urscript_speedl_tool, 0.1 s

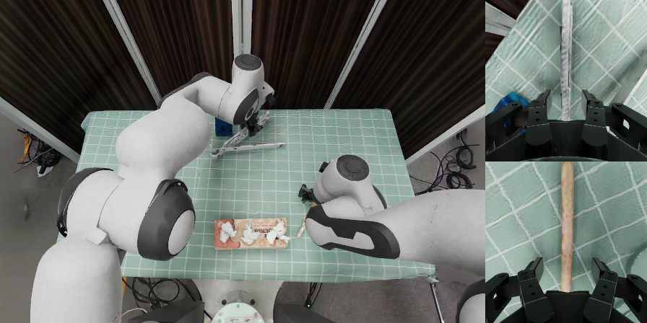R 236 858 216, -1 100 0, 88 0 -48, 60. L 13 833 493, 0 100 0, 65 -1 -76, 38. Camera 881, 0 92 40, 100 0 0

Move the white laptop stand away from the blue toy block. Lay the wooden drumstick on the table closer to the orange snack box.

speedl(in_tool([0.000, -0.004, -0.003, 0.00, 0.00, 0.00]), a=5) # right
rq_move(75) # right
speedl(in_tool([0.000, 0.000, 0.000, 0.00, 0.00, 0.00]), a=5) # left
rq_move(142) # left
